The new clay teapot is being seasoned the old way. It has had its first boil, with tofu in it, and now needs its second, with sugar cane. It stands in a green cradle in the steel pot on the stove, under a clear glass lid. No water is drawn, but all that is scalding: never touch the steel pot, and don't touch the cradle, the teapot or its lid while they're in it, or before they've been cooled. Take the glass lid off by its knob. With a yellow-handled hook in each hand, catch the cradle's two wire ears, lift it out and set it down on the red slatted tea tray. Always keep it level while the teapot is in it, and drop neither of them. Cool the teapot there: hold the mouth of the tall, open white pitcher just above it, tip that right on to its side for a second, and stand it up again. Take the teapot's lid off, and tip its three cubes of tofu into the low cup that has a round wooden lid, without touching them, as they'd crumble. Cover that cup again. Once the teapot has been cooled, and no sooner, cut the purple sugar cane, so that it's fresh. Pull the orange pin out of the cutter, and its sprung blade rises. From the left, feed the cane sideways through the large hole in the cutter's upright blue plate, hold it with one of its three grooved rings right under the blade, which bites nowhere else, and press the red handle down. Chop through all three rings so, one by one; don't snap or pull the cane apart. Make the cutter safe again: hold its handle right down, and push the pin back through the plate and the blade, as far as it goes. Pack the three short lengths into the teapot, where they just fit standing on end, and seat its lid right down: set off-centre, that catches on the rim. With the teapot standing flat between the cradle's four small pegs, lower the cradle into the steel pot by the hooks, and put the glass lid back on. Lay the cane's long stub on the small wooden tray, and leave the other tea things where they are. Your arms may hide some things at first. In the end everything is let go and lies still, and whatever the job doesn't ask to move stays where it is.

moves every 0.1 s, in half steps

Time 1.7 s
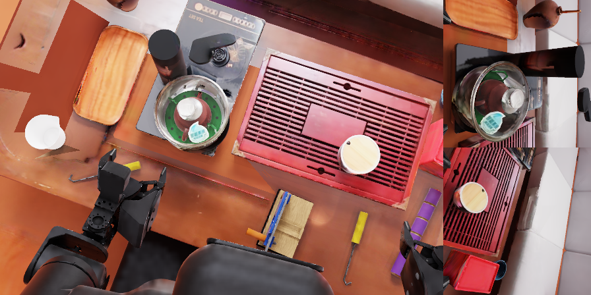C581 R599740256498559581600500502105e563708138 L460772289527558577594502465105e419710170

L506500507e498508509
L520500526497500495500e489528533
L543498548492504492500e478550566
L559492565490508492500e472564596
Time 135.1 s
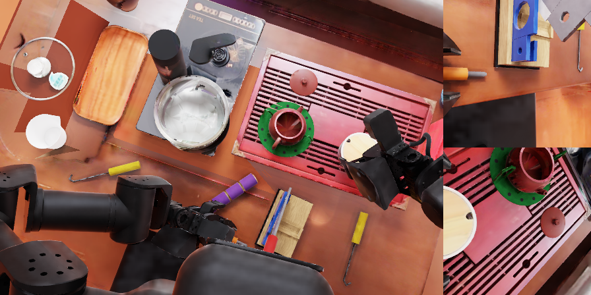C581 R579785295473587542584500554104e628687213 L506811243559576474460500409044e405716254

hold
hold
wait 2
L500478500
L500454500
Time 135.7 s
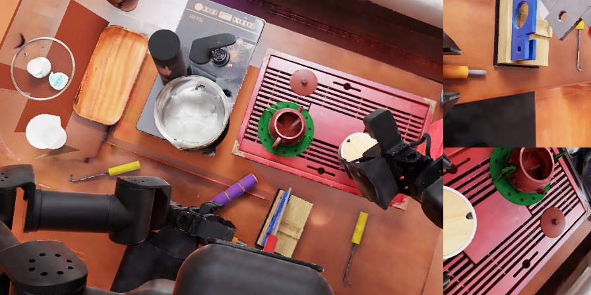C581 R579785295473587542584500554104e628687213 L506809242559577474460500409045e403715254

L499450504500494500500
L496458509500490500500
L482472510500478502500
L474482510498468502500
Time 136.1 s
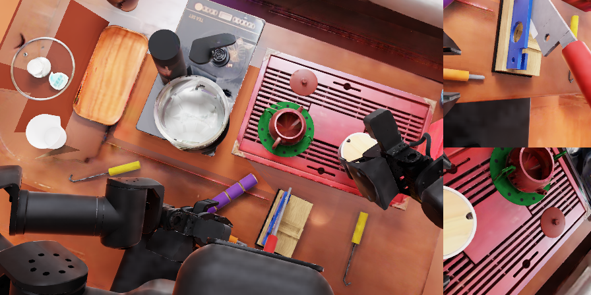C581 R579785295473587542584500554104e628687213 L503802244561577482471500404045e398711252

L467488509498464502500
L468488513498462502500
L467490509499462504500
L468492511499464504500
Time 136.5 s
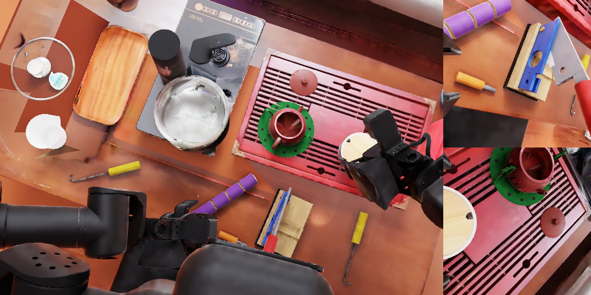C581 R579785295473587542584500554104e628687213 L497800247561579499499499400045e392708246

L467498509498464502500
L466502512498462502500
L467506509499462504500
L470510511499464504500
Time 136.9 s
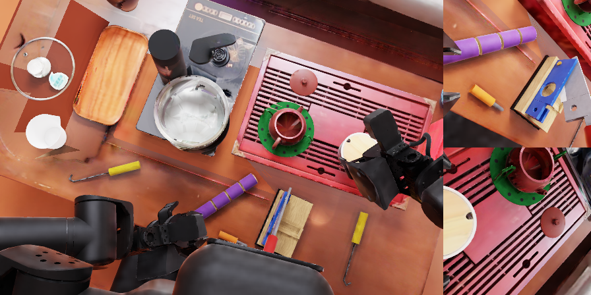C581 R579785295473587542584500554104e628687213 L490801250557580516527500404045e388706241

L482506504498480500500
L481508506498482502500
L480508511500478502500
L481508506500480502500
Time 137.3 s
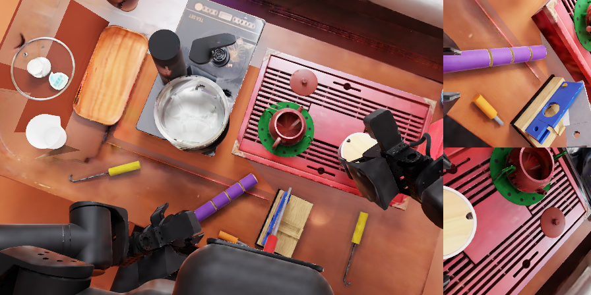C581 R579785295473587542584500554104e628687213 L486802251554581524541500409045e387705239

L484508503498486502500
L489506505498488500500
L487506507500486502500
L487506505500486502500
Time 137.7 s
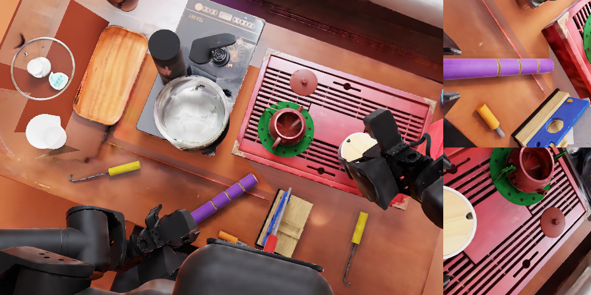C581 R579785295473587542584500554104e628687213 L483803252550582529550500413045e387705237

L489506505500488500500
L491506504500488500500
L495504503498492500500
hold
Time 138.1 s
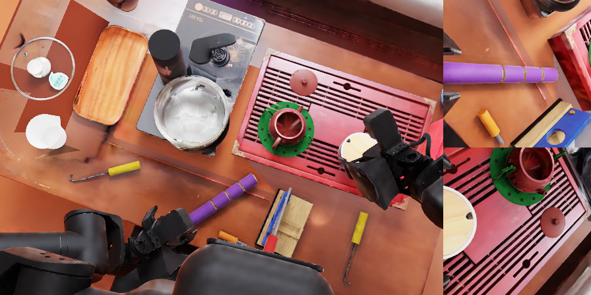C581 R579785295473587542584500554104e628687213 L482804252548582532555500417045e387706236

hold
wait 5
L514516509e513518501
L541544528e540550503
L549548536e548554506
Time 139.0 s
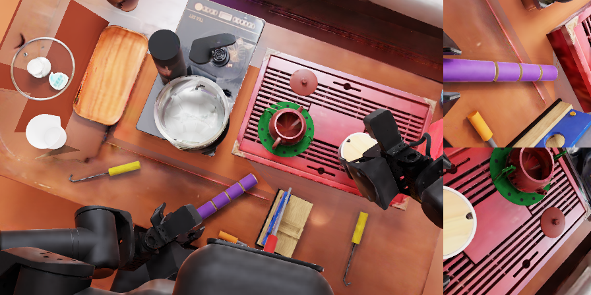C581 R579785295473587542584500554104e628687213 L488810255548582531555499417045e391711236

L524526525e526528506
L502508508
hold
hold
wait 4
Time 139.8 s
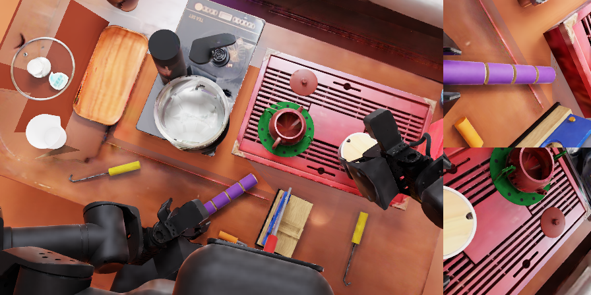C581 R579785295473587542584500554104e628687213 L489812257548582531556499417045e394714237

L498500500502502502460
L498500500502502502460
L498500500500500500466
L500500500500500500471
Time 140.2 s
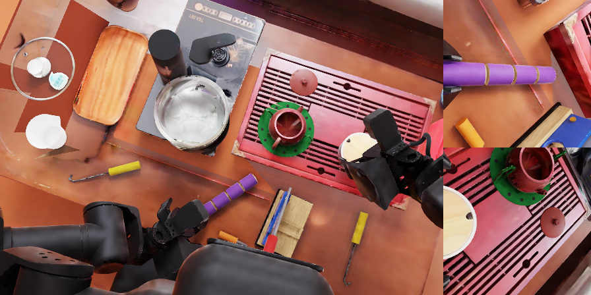C581 R579785295473587542584500554104e628687213 L489812257548582532555500417029e393713237

L500500500500500500471
L500500500500500500471
L500482502
L500464502500502500490
L504464509504512499490
L508476517508520498490
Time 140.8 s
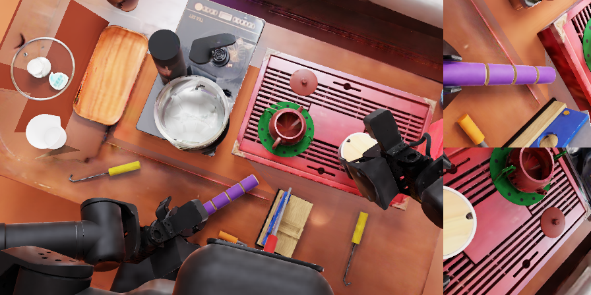C581 R579785295473587542584500554104e628687213 L489807257549582530550501414029e392711239

L504486520510528500490
L504490520512534499490
L503490524515534501490
L501492522513534501490
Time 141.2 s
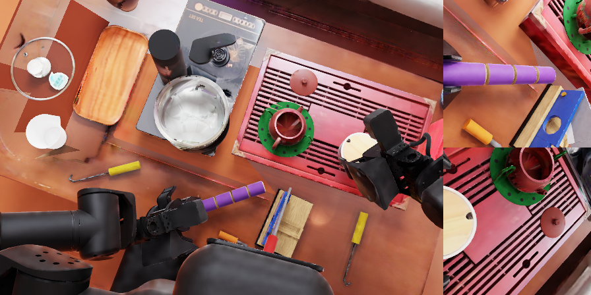C581 R579785295473587542584500554104e628687213 L489805261555580524528509404029e391708243

L503492522512536499490
L503492524512536499490
L501492522513534501490
L501492522513534501490
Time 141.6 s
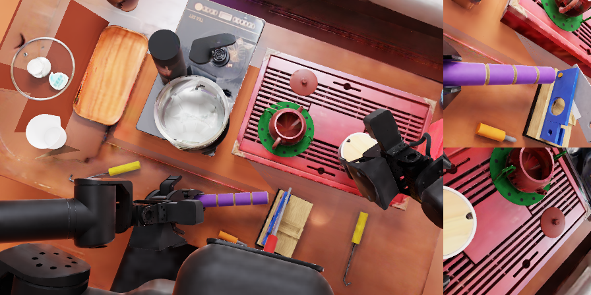C581 R579785295473587542584500554104e628687213 L489804265560578515502518402029e390705247

L503492522513536501490
L501494522512536499490
L501494522512534499490
L499494523513534501490
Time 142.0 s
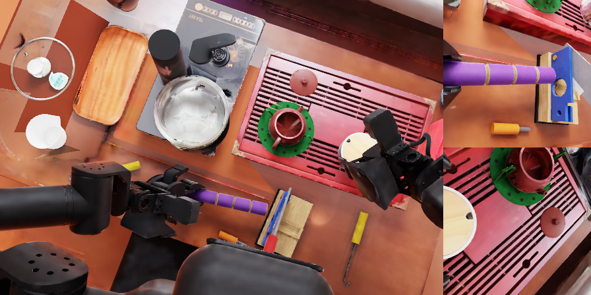C581 R579785295473587542584500554104e628687213 L489803269563578505476526407029e390703251

L501494522511530502490
L502494518510526500490
L508496508506514499490
L514498499
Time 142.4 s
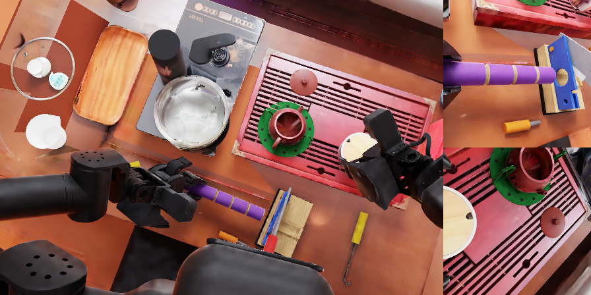C581 R579785295473587542584500554104e628687213 L490802272562578501463531412029e391702253

L517498494
L517496492500504500490
L517498492
L514496497
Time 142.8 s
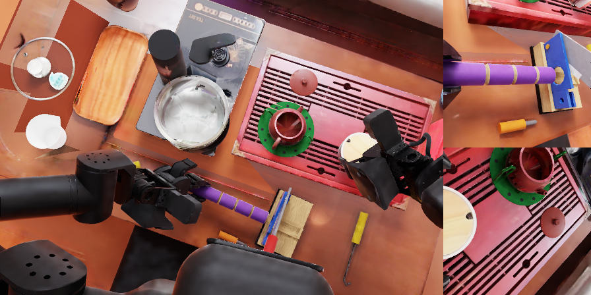C581 R579785295473587542584500554104e628687213 L492802271562578500461530413029e392703254

L508496498
L504498499
L504498499
L504498499
L504498499
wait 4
R493500497500500502500e500502498
R478500495501498506500e499508496
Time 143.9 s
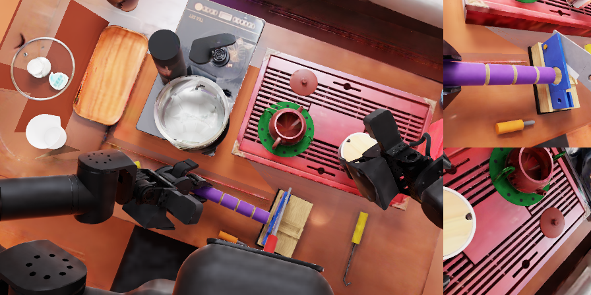C581 R578785295472586542584501554104e627688212 L493802271562578500461531413029e393703254

R455502490501494512500e494516493
R433504482502488518500e492526492
R411502477503486524500e489534486
R398500467502486528500e485540481
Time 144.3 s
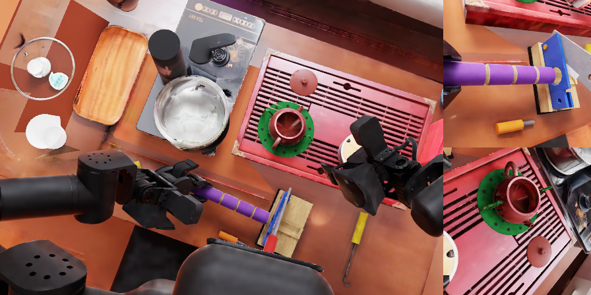C581 R564784292458581541579511561104e626693210 L493802271562578500461531413029e393703254

R389494461503484532500e482546475
R386488456504484534500e478548468
R386480450504486536500e476550458
R392470446504486538500e474550448
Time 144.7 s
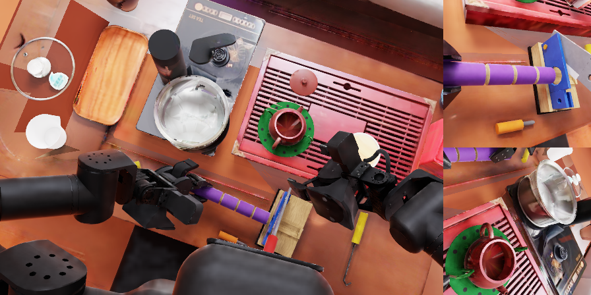C581 R542780284435566537566526571104e622702203 L493802271562578500461531413029e393703254

R403464442506488538500e472548441
R415458441508490537500e470542431
R430456436508492535500e469536425
R447456436507494531500e468528419
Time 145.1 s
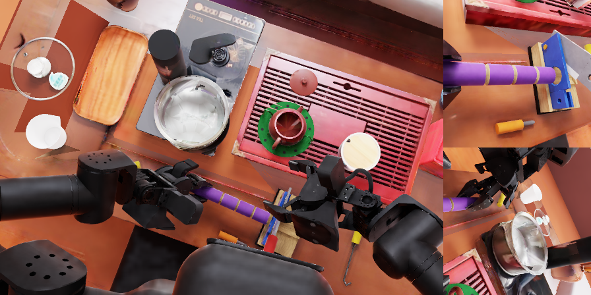C581 R525771273417545534552535578104e616709190 L493802271562578500461531413029e393703254

R463458436508494527500e467520415
R478460437510496525500e466512413
R491466434509498521500e466502411
R500474434505500515500e469494415
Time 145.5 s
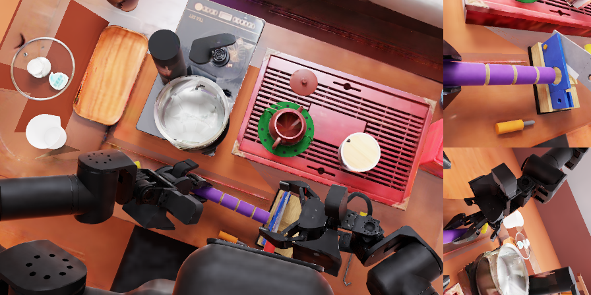C581 R521762260410528533542537583104e610711174 L493802271562578500461531413029e393703254

R506478437505500511500e470486421
R511482440504498507500e474482428
R514488444503500503500e475478436
R515490449502500502500e480478445
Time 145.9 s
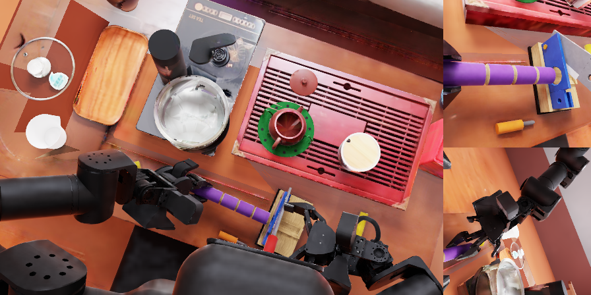C581 R523758249408523532539535585104e605708161 L493802271562578500461531413029e393703254

R513494456502498502500e484480456
R510496469e487484468
R506498482e491490479
R502498491e496494491
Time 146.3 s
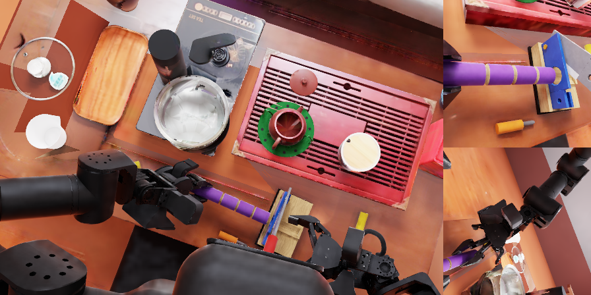C581 R525758244408523532538535586104e602706155 L493802271562578500461531413029e393703254

hold
hold
hold
hold
R500500500500500500460 L505500497
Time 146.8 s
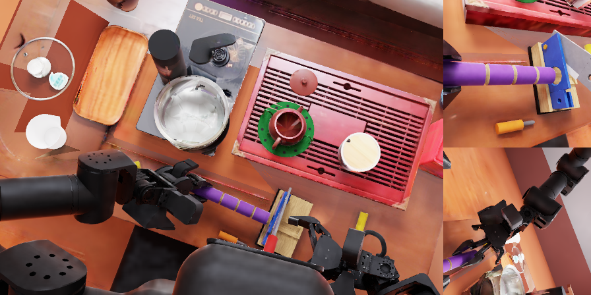C581 R525758243408523532538535586100e602705155 L493802271562578500461531413029e393704254

R500500500500500500460 L509498496
R500500500500500500460 L509498494
R500500500500500500466 L507500494
R500500500500500500479 L509502494
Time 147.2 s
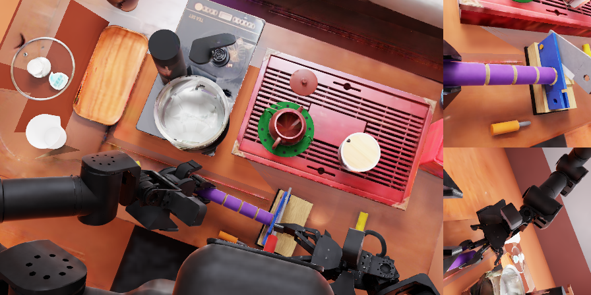C581 R525758243408523532538535586049e602705155 L495801270562578500461531413029e393704254

R500500500500500500489 L509502494
L507500496
hold
hold
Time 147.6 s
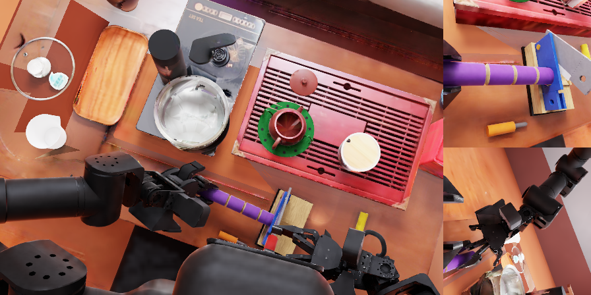C581 R525758243408523532538535586043e602705155 L496801269562578500461531413029e395706254

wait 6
L519502492e510510500
L554504476499500496490e530532504
L567500471e534536505
L533502484e519518504
